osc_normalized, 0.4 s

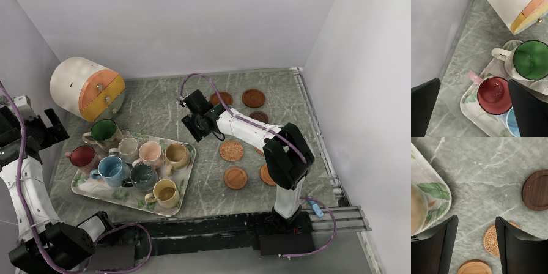R 351 -42 112, 50 24 -83, 58 -81 11, 49. L 283 455 258, 75 30 -59, 37 -93 0, 91. Camera -140 -40 909, 50 -2 -87, -7 -100 -2

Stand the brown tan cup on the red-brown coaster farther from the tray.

[-0.206, 0.239, 0.095, -0.022, -0.137, 0.157, 0.06, 0.000, 0.000, 0.000, 0.000, 0.000, 0.000, -0.98]
